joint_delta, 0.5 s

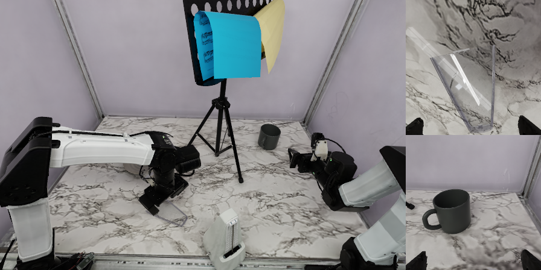R joints 0 93 16 68 -7 0, 388 -388 116, 98 10 -15, 10 -99 -1, 94. L joints -59 109 83 -67 -4 -109, 183 113 65, 4 8 -100, 77 -64 -3, 94. Camera -161 -4 633, 77 0 -64, 2 -100 2

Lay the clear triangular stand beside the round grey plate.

R666278519147727545500 L495517446575501490500
